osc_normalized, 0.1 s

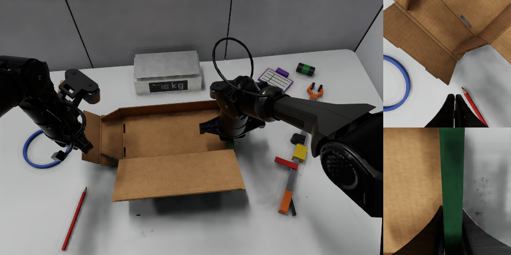R 398 -140 30, 21 -4 -98, -1 -100 4, 8. L 349 188 136, 6 -6 -100, -72 -70 0, 0. Camera 12 -8 677, 54 -6 -84, -10 -99 0

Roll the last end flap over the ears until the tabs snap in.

[-0.003, 0.000, -0.020, -0.002, 0.055, -0.001, 1.00, 0.000, 0.000, 0.000, 0.000, 0.000, 0.000, 1.00]
